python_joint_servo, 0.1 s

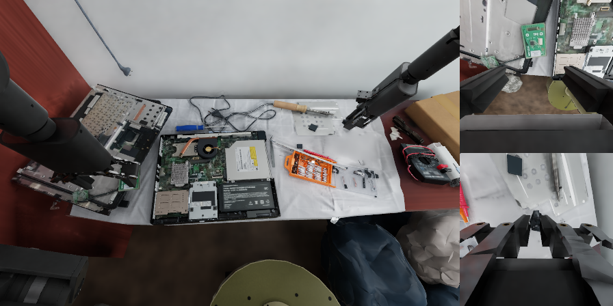R joints -31 90 76 -44 13 93 -51, 609 -235 57, 15 6 -99, 87 -48 11, 15. L joints -126 -79 112 -112 -34 140 -39, 404 423 131, -1 1 -100, 1 -100 -1, 78. Camera 240 184 555, 48 -5 -88, -6 -100 2
right.servo_j([-0.546, 1.576, 1.327, -0.771, 0.235, 1.619, -0.895])
right.gripper.move(0.015)
left.servo_j([-2.197, -1.371, 1.947, -1.960, -0.588, 2.439, -0.680])
left.gripper.move(0.078)

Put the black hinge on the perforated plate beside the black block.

right.servo_j([-0.504, 1.665, 1.304, -0.618, 0.217, 1.466, -0.810])
right.gripper.move(0.000)
